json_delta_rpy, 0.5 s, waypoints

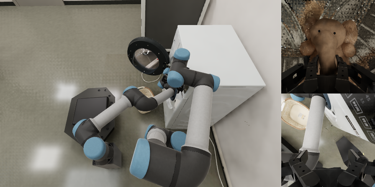R 319 -242 747, -4 1 -100, -66 -75 2, 85. L 556 -530 381, -37 -79 -50, -91 42 0, 32. Camera -167 -11 1503, 52 -3 -85, -7 -100 -1

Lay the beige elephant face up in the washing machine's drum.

{"right": {"position": {"x": 0.0, "y": 0.0, "z": -0.1}}, "left": {"position": {"x": -0.7, "y": 1.7, "z": -7.8}, "rotation": {"roll": 0.5, "pitch": 0.2, "yaw": -0.1}, "grip": 0.00}}
